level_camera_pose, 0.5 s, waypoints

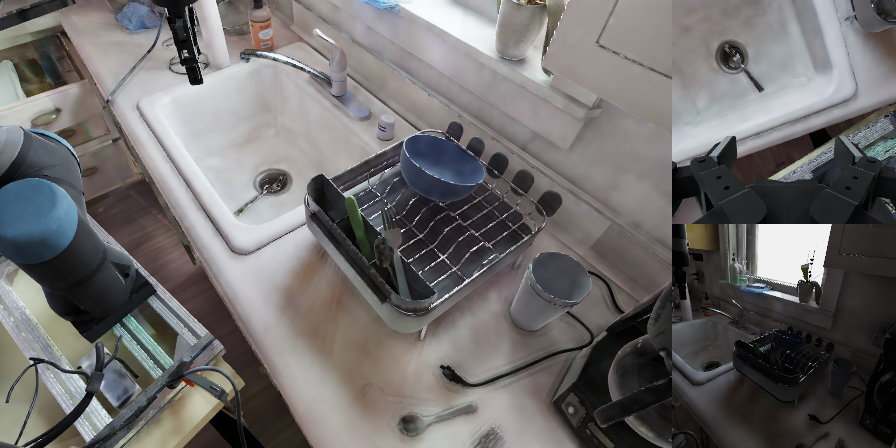R -237 380 627, -1 100 -2, 25 -2 -97, 85. Camera 683, 0 79 61, 100 0 0
R441595407499600498525498403085

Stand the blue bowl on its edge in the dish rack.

R478604403499596472583485446085
